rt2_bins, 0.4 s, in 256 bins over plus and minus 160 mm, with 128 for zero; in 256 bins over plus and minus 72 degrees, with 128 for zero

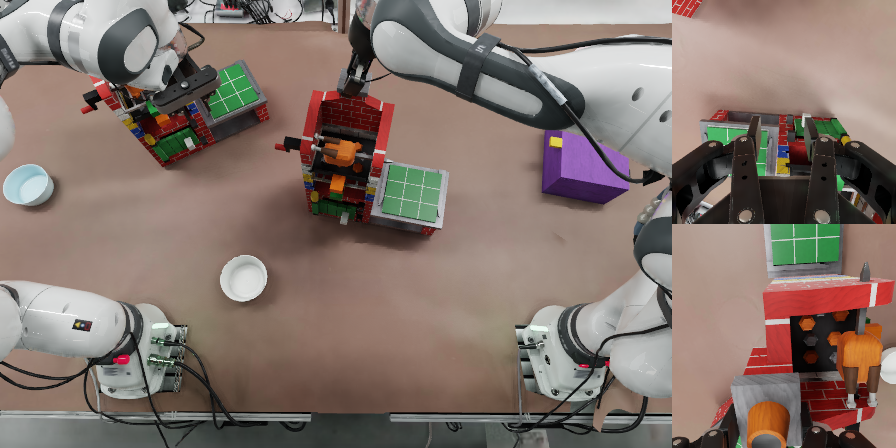R 444 8 419, 4 25 -97, -98 20 1, 49. L 445 337 321, 0 0 -100, -56 83 0, 41. Camera -68 31 1063, 32 0 -95, 1 -100 0

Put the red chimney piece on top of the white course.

0 128 128 125 128 128 128 230 128 128 128 128 128 128 136
